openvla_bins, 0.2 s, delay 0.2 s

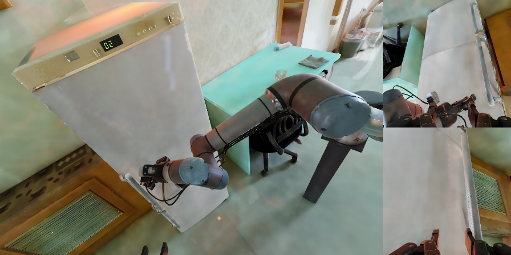R -179 190 727, -63 21 74, -42 72 -56, 40. L -95 317 445, 7 -25 97, -97 22 13, 48. Camera 808, -25 -69 -68

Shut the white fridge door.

128 128 128 128 128 128 116 128 128 128 128 128 128 141
